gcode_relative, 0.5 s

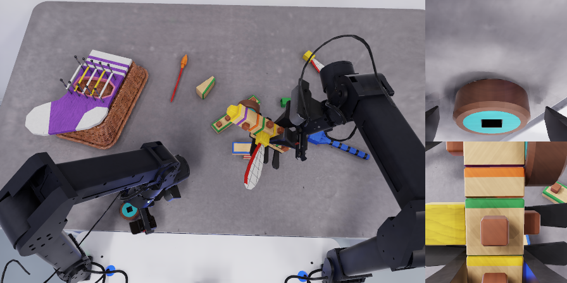R 290 -143 167, -2 70 -71, 97 -15 -18, 31. L 138 202 18, -20 47 -86, -92 -39 0, 78. Camera -12 -14 824, 39 1 -92, 3 -100 0

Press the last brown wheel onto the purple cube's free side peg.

T1 G91 G1 X-0.5 Y0.0 Z-0.1 A0.2 B0.0 C0.0 S15.5
T2 G91 G1 X-0.8 Y0.9 Z0.9 A0.3 B-0.2 C0.1 S35.6
